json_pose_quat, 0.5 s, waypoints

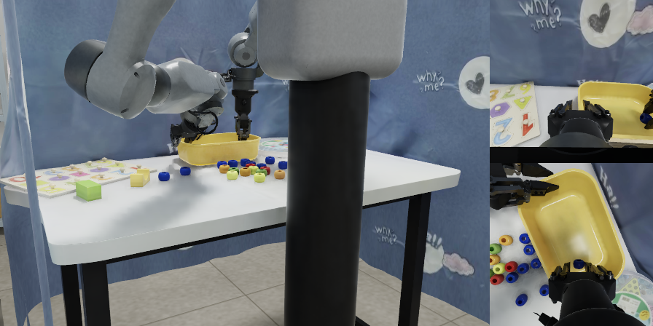R 549 -147 16, 4 0 -100, 92 -38 4, 38. L 571 45 52, 84 -6 -55, -1 -100 8, 30. Camera -556 464 268, 85 -48 -22, -49 -87 0
{"right": {"position": [0.549, -0.147, 0.016], "rotation": [0.011, 0.831, 0.556, 0.016], "gripper": 0.038}, "left": {"position": [0.571, 0.045, 0.052], "rotation": [0.040, 0.879, 0.013, 0.475], "gripper": 0.030}}

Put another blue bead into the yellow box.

{"right": {"position": [0.521, -0.171, 0.082], "rotation": [0.002, 0.824, 0.566, 0.005], "gripper": 0.041}, "left": {"position": [0.551, 0.073, 0.121], "rotation": [-0.024, 0.857, 0.119, 0.500], "gripper": 0.040}}
